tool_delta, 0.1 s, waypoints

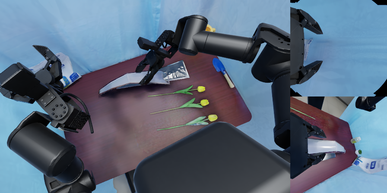R -32 700 304, -57 70 -42, -33 27 91, 63. L -355 366 220, -74 5 67, 67 0 74, 108. Camera 836, 0 96 28, 100 0 0

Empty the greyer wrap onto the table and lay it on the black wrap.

R470518468500500500489 L500500499500500500500
